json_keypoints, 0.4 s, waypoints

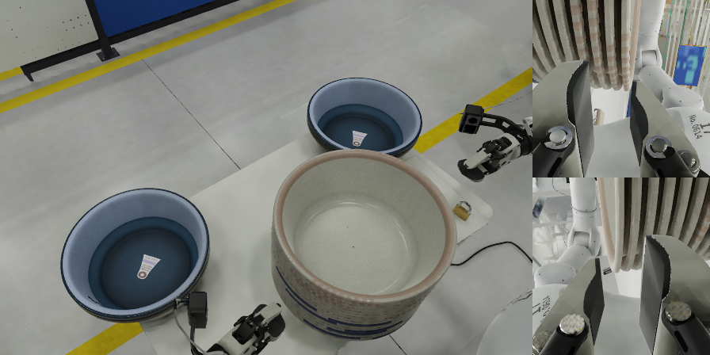R 381 -251 346, 14 98 -13, -2 -13 -99, 20. L 359 268 334, 20 -97 -13, 3 -13 99, 20. Camera 145 430 1043, 51 -35 -78, -56 -83 0
{"right": {"points": [364.3, -369.2, 361.8, 381.4, -248.8, 365.9, 380.7, -254.1, 326.1]}, "left": {"points": [335.0, 384.3, 349.5, 360.1, 265.4, 353.5, 358.9, 270.4, 314.3]}}

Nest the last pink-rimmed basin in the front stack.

{"done": true}
